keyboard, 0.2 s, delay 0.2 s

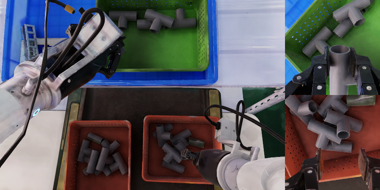R 104 691 7, -18 97 14, 91 22 -34, 40. L -84 453 263, 35 61 71, 65 39 -66, 23. Camera 896, -6 96 27, 100 6 0

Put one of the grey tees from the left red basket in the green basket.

R> a1 f5 s1 L> d1 f3 w5 x23
